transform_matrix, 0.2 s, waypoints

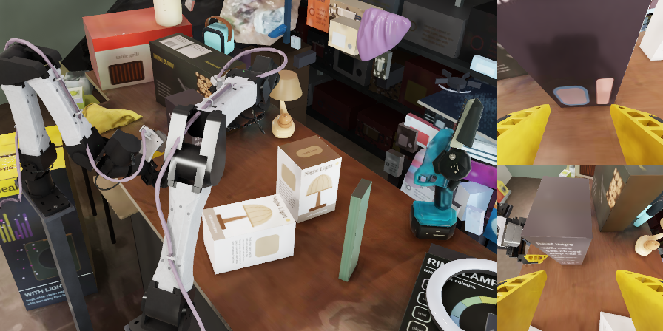R 401 25 213, 6 73 -68, 100 -3 6, 93. L 291 140 79, 93 5 -36, -1 -99 -17, 81. Camera -256 -856 884, 52 62 -59, 77 -64 0
right matrix: -0.028 0.998 0.063 0.401 0.678 -0.028 0.734 0.025 0.734 0.064 -0.676 0.213; gripper: 0.093
left matrix: 0.360 -0.015 0.933 0.291 -0.164 -0.985 0.048 0.140 0.918 -0.170 -0.357 0.079; gripper: 0.081

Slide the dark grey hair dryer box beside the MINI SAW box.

right matrix: -0.065 0.987 0.146 0.415 0.674 -0.064 0.736 0.010 0.735 0.146 -0.662 0.234; gripper: 0.094
left matrix: 0.350 0.016 0.937 0.295 -0.224 -0.969 0.101 0.142 0.910 -0.245 -0.335 0.067
